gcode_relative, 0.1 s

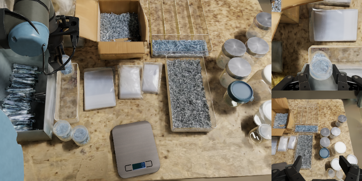R 375 -356 436, 49 1 -87, 0 -100 -1, 88. L 539 223 119, 0 0 -100, -100 -7 0, 55. Camera 82 4 747, 46 -5 -88, -6 -100 2

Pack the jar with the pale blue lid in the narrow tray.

T2 G91 G1 X-0.2 Y-0.2 Z-7.0 A0.0 B0.0 C0.0 S14.4
